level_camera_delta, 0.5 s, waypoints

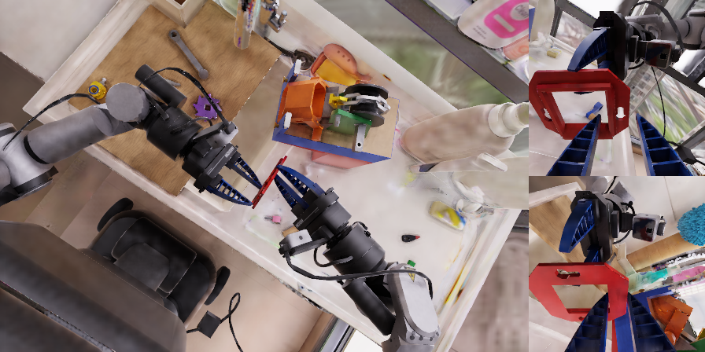R 122 569 53, -64 25 73, 21 -85 48, 23. L 65 594 14, 79 3 -61, -51 -53 -68, 43. Camera 743, 15 98 8, 99 -15 0

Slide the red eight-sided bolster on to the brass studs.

R500499499500500500477 L506500496500499501457
